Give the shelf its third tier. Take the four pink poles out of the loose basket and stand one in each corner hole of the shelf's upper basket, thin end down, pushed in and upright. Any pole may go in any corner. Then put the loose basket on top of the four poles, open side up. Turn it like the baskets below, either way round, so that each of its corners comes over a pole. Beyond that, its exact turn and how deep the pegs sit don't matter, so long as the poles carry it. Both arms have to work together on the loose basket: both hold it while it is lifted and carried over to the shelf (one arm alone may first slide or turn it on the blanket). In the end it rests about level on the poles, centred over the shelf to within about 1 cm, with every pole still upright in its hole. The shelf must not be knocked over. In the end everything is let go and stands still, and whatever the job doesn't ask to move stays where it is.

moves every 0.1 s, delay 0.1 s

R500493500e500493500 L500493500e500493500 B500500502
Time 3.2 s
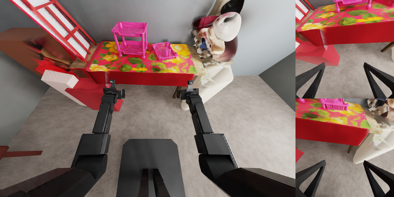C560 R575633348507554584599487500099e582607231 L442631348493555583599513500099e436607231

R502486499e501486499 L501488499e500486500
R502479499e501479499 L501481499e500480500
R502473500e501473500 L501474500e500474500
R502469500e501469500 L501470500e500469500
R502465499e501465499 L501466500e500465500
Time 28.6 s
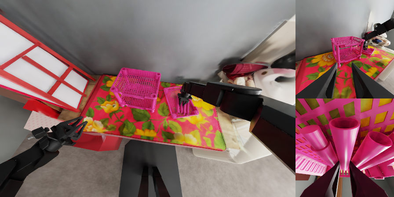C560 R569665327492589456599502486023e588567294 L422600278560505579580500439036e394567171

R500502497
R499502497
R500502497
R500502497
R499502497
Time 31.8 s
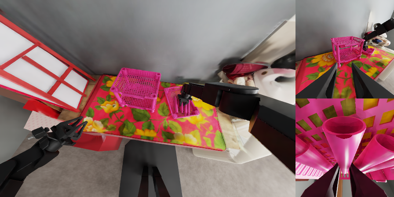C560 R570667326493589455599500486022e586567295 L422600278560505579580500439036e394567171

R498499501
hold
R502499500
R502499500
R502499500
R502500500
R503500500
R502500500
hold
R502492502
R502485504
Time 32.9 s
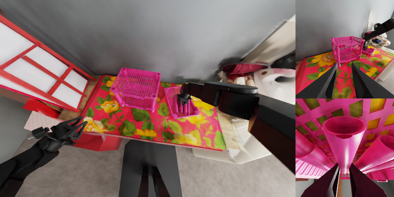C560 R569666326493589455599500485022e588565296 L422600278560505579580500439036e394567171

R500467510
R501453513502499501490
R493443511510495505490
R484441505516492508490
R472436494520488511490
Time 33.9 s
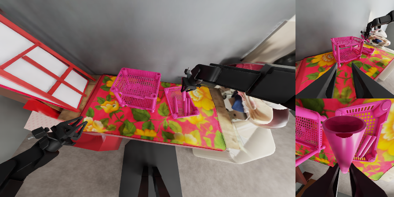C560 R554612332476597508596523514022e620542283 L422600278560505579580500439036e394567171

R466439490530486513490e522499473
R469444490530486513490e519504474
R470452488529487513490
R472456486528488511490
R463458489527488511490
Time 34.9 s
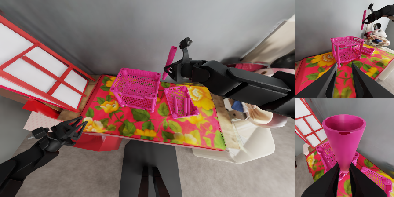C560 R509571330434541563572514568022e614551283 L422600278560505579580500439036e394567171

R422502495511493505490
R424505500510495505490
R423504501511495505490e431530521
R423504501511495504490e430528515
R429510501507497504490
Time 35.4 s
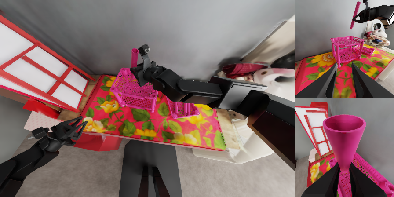C560 R472567328424518562564504577022e584564297 L422600278560505579580500439036e394567171

R433513501507497503490
R451516502504499501490
R466520503
R482522501
R489522499
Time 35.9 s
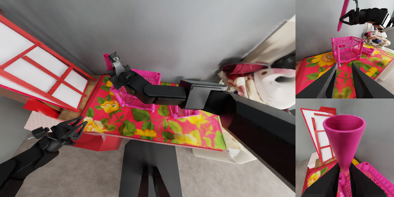C560 R450571328422511561561500579022e563570300 L422600278560505579580500439036e394567171

R494521497e495516490
R495519496e495515490
R494515496
R495511498
R495510498
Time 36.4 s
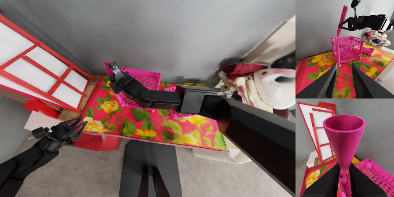C560 R449578328422512562562499578022e560574297 L422600278560505579580500439036e394567171

R495512497
R494512496
R494510496
R495508496
R496508496
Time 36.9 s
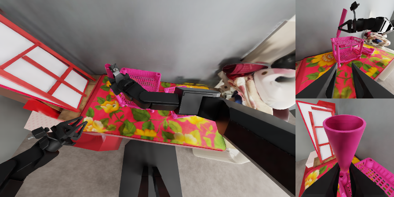C560 R448581328423512562563500578022e560575296 L422600278560505579580500439036e394567171

R496506496
R496505497
R496504497
R496504497
R496504497
R496503497
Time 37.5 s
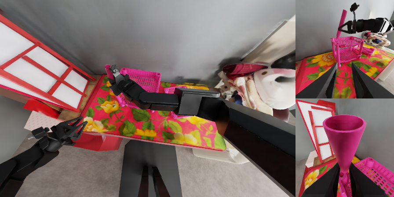C560 R448582328423512562563500578022e559576296 L422600278560505579580500439036e394567171

R497503497
hold
hold
hold
hold
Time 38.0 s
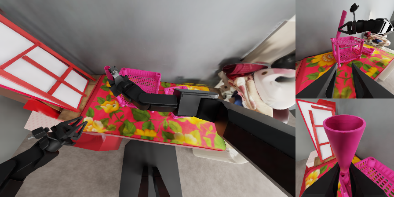C560 R447583327422513562562500578022e559577295 L422600278560505579580500439036e394567171

hold
R500504498
R499509497
R498513496
R498512497
R498508499
R498507500
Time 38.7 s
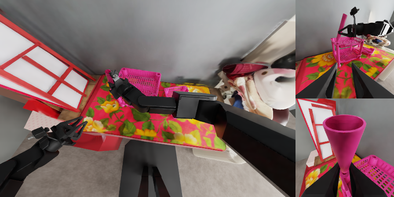C560 R446587326422512562562500578022e558579294 L422600278560505579580500439036e394567171

R498506499
R499506499
R500504500
R500504500
R500503500
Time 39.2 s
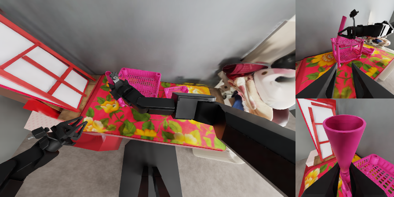C560 R446589326423512562563500578022e557580293 L422600278560505579580500439036e394567171

R500502500
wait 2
R500500499
R501500499
R502500499
R503500499
R505501499
R506501498
R505502499499500499490
R504502500498500497490
R501501504495500493490
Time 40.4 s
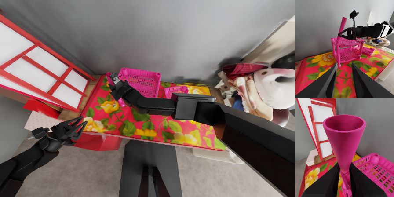C560 R446591325423515562562500578022e557579294 L422600278560505579580500439036e394567171

R497498506493499490490
R493493511492499489490
R488492512491500488490
R486491511492500488490
R486491513492500489490
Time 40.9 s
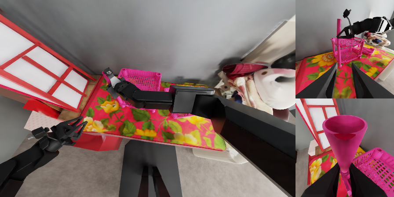C560 R443594327428540556561501579022e553573298 L422600278560505579580500439036e394567171

R493492511496501494490
R497492508
R500496504
R501496503
R501496503e501502499
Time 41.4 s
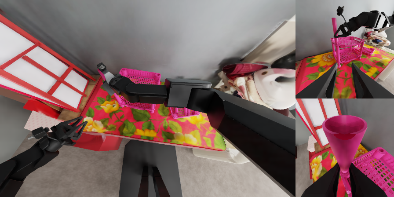C560 R440593328431550553561501579022e548567301 L422600278560505579580500439036e394567171

R500496503
R500496503
R500498502
hold
hold
hold
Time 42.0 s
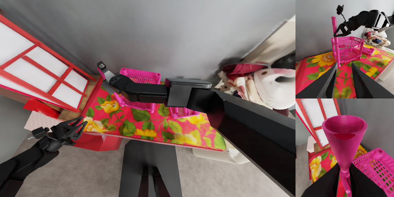C560 R440592329432549554562500579022e548567302 L422600278560505579580500439036e394567171

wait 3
R500494500
R500487500
R500474498501499502490
R500463498503499503490
R507465497510498511490
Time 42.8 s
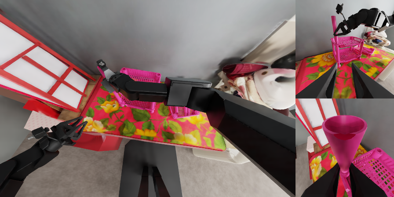C560 R441587331433550555563501577022e549568301 L422600278560505579580500439036e394567171

R514476493516498518490
R523497490511499515490
R526511492507500511490
R516500495507499509490
R511499494503499505490
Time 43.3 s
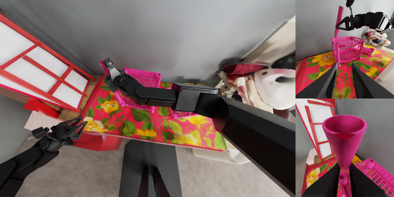C560 R445579330423519561562499578022e556573298 L422600278561505579580500439036e394567171

R508499496502500503490
R507501497
R505505497
R504507497
R504510497
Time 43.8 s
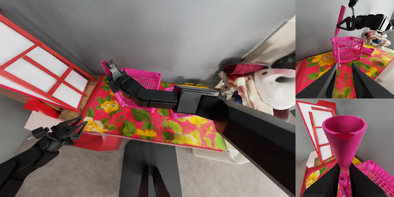C560 R446579329422513562562500578022e558575297 L422600278561505579580500439036e394567171

R503512497
R502512496
R502514497
R502514498
R502515498
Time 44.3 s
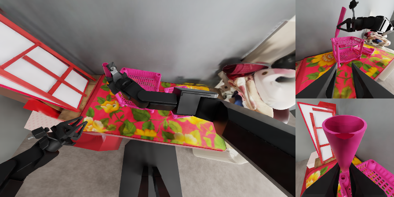C560 R446581328422512562562501578022e558576296 L422600278561505579580500439036e394567171

R501513497
R501514497
R501513496
R501512496
R500509496
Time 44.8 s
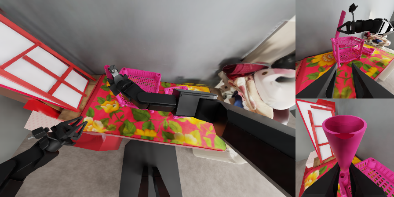C560 R446584328423513562563500578022e558577295 L422600278561505579580500439036e394567171

R501507496
R501506496
R500506496
R500506496
R501504497
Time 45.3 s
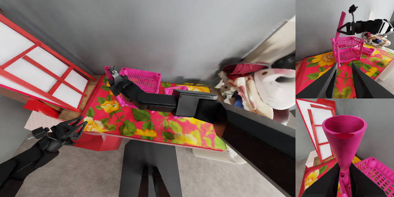C560 R446585328423513562562500578022e558578295 L422600278561505579580500439036e394567171

R501503498
hold
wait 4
R499504499
R498508498
R498513499
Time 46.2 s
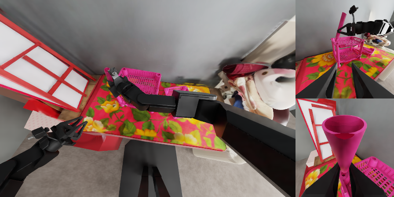C560 R445586327422513561562500579022e558579294 L422600278561505579580500439036e394567171

R499514501
R499511501
R498508500
R497507500
R497506500
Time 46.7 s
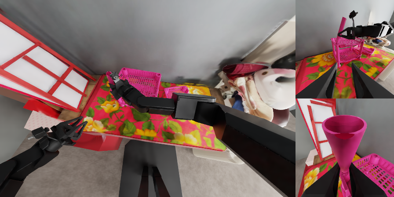C560 R446591327422513562562500578022e558580293 L422600278561505579580500439036e394567171

R497504500
R497505500
R497504500
R497502500
R497501500
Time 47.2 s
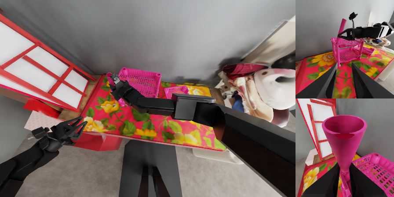C560 R445592326422513562562500578022e557581292 L422600278561505579580500439036e394567171

R497501500
hold
R499499500
R501500499
R503500499
R504501499
R505501498
R505501499499500498490
R504501500498499497490
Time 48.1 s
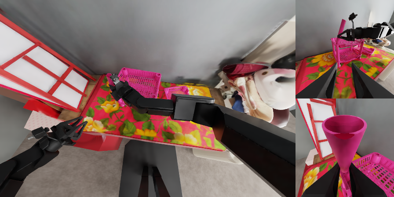C560 R445593326423515562562500578022e556580293 L422600278561505579580500439036e394567171

R500499503495499494490
R498500506492500490490
R494498507490500488490
R491498509490500487490
R490496511492500488490
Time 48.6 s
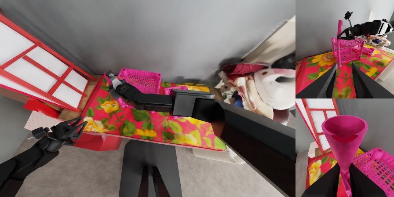C560 R443595326427538556561502579021e553575296 L422600278561505579580500439036e394567171

R490495512492500488490
R494495509496500493490
R498494508
R501497505
R501497504
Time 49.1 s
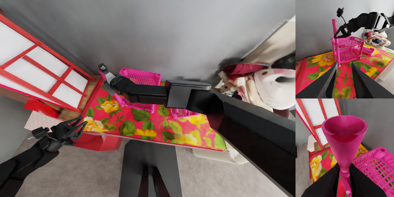C560 R440595329432550553561501579021e548569301 L422600278561505579580500439036e394567171

R502498503
R501499502
R501499502
R501499502
R501499502
R501498502
R501499502
R501499501
R501499501
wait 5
R500501500
R500503500
R500505500
R500507500
R501507500
R501507499
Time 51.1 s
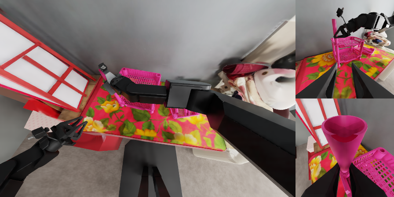C560 R440594330431549554562500579021e548569301 L422600278561505579580500439036e394567171

R501506499500500500519
R500505498499500500519
R501505498499500499517
R500504498
R506503493
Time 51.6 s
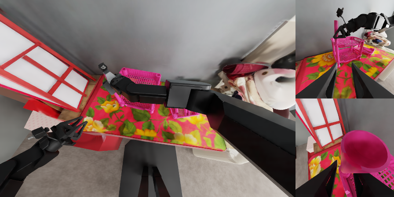C560 R440594330431549554562500579038e550569301 L422600278561505579580500439036e394567171

R512502488
R527499477
R539498467
R552498470501491496500
R559499477503485492500
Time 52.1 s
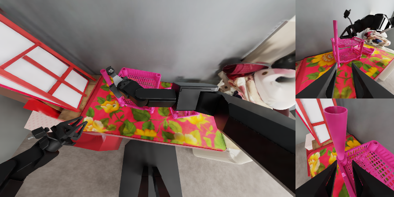C560 R454597322432552552559498581038e563568299 L422600278560505579580500439036e394567171

R573497492506485489500e580474496
R577493499507484489500e582466492
R577494497506484489500
R577493500507485488500
R576493499507484488500
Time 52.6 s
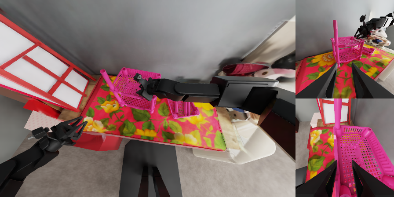C560 R491598321431562537530478593038e598554295 L422600278561505579580500439036e394567171

R576498497506484487500
R577500498506484486500e552462467
R576500501508484485500e545466465
R565506505508483484500
R556510510510480481500
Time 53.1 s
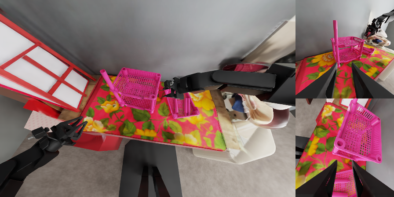C560 R526601316438576520488465593038e620536284 L422600278561505579579500439036e394567171

R541515509510478480500
R533520504509478480500
R526521502508477480500
R522520502508476480500
R517524502508474481500
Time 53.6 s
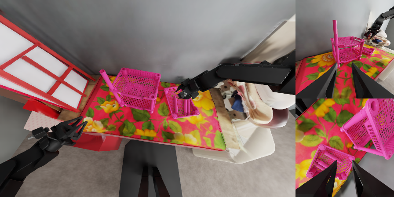C560 R543610319460591514442463573038e621528285 L422600278561505579580500439036e394567171

R518530499508474481500e485505514
R524542497507475480500e485512514
R522550495506476482500
R522555489503478483500
R521551489503480484500
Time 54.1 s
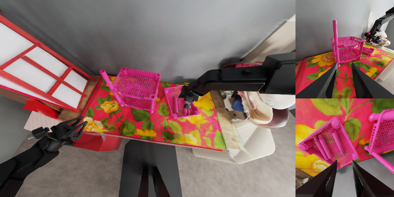C560 R558631321489597520405484528038e613531292 L422600278561505579580500439036e394567171

R517539494503484487500
R513533494502487489500e491524503
R508522496502491493500e498522497
R501517492499497498500
R498505499
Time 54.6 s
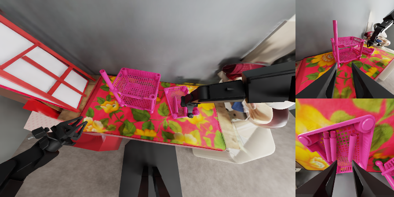C560 R565645318502597523400500508038e609539294 L422600278561505579580500439036e394567171

R498500503
R495499502
R495499502
R495499502
R495499502
R495499502
R497499501
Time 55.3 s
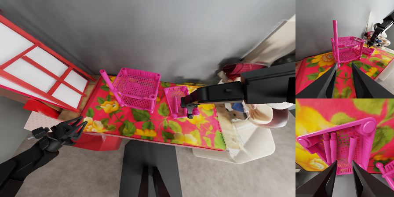C560 R565646319502597524400500508038e608540294 L422600278561505579580500439036e394567171

hold
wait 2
R498503504
R496507508
R492516518
R490522525500501499500e482523505
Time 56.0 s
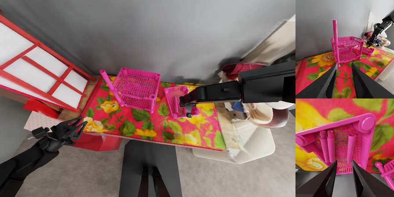C560 R563647322501597524400499507038e606541296 L422600278561505579580500439036e394567171

R491529528500502498500e478529505
R489533525500504501500
R496530520501503499500
R502529512500503498500
R503524502
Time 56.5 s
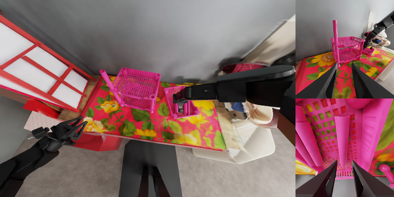C560 R557660335502597525400500508038e595552299 L422600278560505579580500439036e394567171

R504520498
R502513497e500513494
R502510497e501511494
R499507495
R501505496
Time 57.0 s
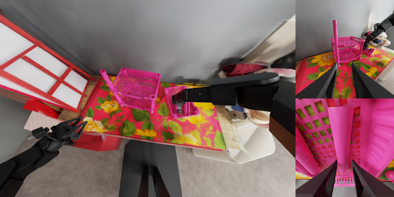C560 R558665335502597526400500508038e592557298 L422600278561505579580500439036e394567171

R500503497
R499503497
R499503496499500501461
R499503496499500501461
R500502496499501500476
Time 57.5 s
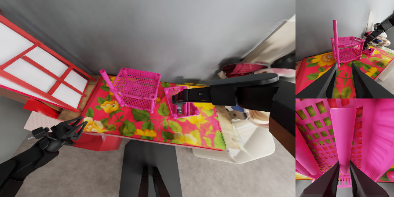C560 R558665335502597525400500508021e592557298 L422600278561505579580500439036e394567171

R500502497500500500479
R499502497500500501479
R500502496499500500479
R501502497
R501501497
R501501498
R500501498
R500501498
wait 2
R501493500
R501486502
R502467508
R503449514501500502490
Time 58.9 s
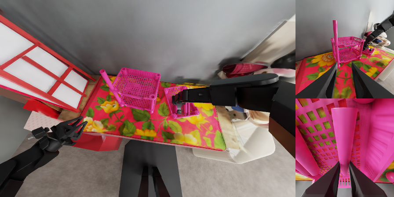C560 R557664332503597522400501508021e595554298 L422600278561505579580500439036e394567171

R500434523501506509490
R495432523499511514490
R485433516497514521490
R481431514495517525490
R482427517495518526490
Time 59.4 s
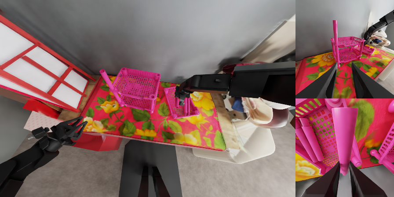C560 R552638335479597512408476531021e606542295 L422600278561505579580500439036e394567171

R483426520496518526490
R483428519497519526490
R485431516496519525490
R486438515495518525490
R487445513495519525490e517508480
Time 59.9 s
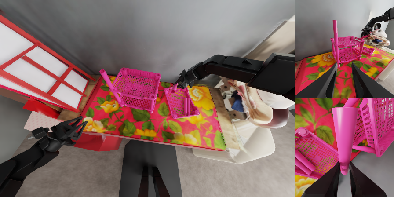C560 R540606340440579512443447563021e618538286 L422600278561505579580500439036e394567171

R489456510494519524490e515515479
R489460508493519525490
R489459510494519524490
R489456510494519525490
R488458507494518525490
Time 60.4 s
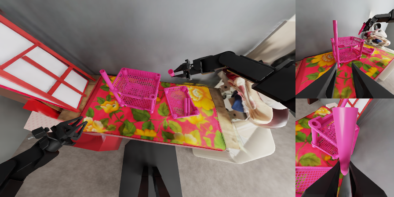C560 R532589344418552525490445583021e622545280 L422600278561505579580500439036e394567171

R487461506494517523490
R469467512494516523490
R452472517495514522490
R430480519495510522490
R421485518496508519490e441548527
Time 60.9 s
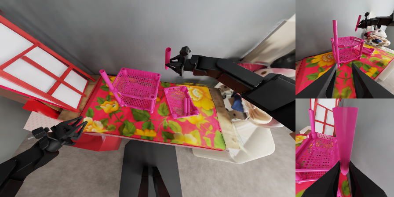C560 R515576353416520550542465584021e614560279 L422600278561505579580500439036e394567171

R426488523495509518490e434545525
R432489528495511518490
R436494533495512516490
R435493532495511516490
R438497530495510514490
